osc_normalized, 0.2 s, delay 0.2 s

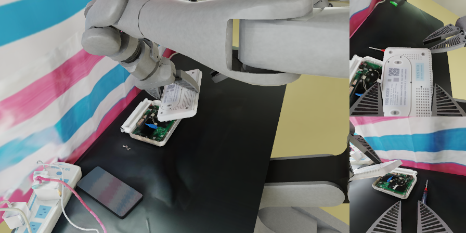R 482 -166 121, 69 39 -61, 39 -91 -14, 29. L 548 -2 149, -21 -59 -78, -92 -14 36, 101. Camera 288 672 664, 28 -71 -64, -93 -37 0

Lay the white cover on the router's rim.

[0.037, -0.032, -0.060, -0.105, 0.156, -0.077, 0.49, 0.127, -0.020, -0.150, 0.083, -0.175, -0.096, -0.56]
